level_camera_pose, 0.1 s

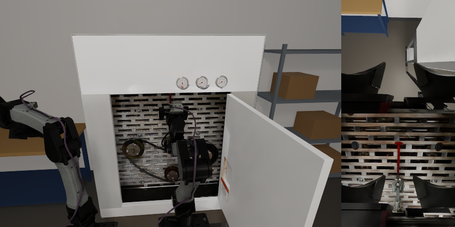R 7 316 953, -8 -62 78, 100 -1 9, 87. L -624 407 808, -9 54 84, 99 0 11, 87. Camera 871, 0 35 94, 100 0 0
R502579488492438578600499509087 L344602452491554584599500511087

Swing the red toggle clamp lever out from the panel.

R502574486494433574600500508087
